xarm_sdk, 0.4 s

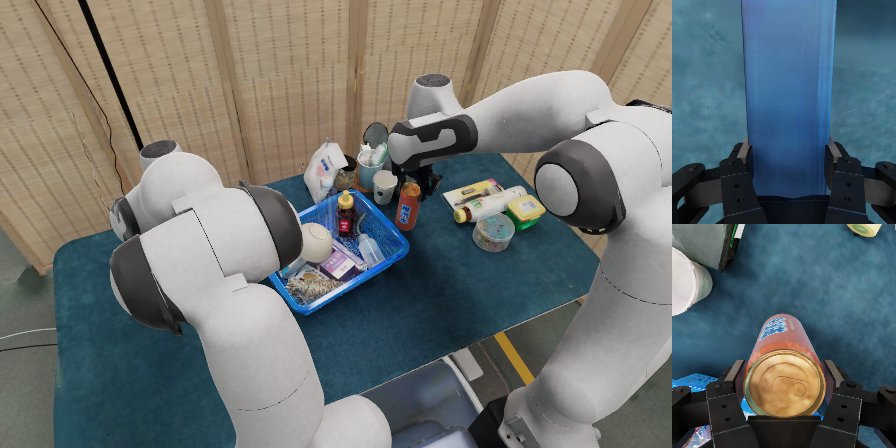R 568 -191 178, 0 0 -100, -86 -51 0, 53. L 599 368 122, -1 0 -100, -97 -22 1, 44. Camera -138 252 1035, 60 -20 -77, -32 -95 0
right.set_servo_cartesian([568.0, -190.8, 178.1, 179.9, 0.1, -59.3])
right.set_gripper_position(532)
left.set_servo_cartesian([598.7, 368.4, 121.8, 179.4, 0.2, -77.1])
left.set_gripper_position(441)

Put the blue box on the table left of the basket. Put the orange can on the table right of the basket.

right.set_servo_cartesian([569.2, -190.8, 156.6, 180.0, 0.2, -59.2])
right.set_gripper_position(530)
left.set_servo_cartesian([602.2, 371.4, 70.1, 179.7, 0.0, -77.2])
left.set_gripper_position(250)
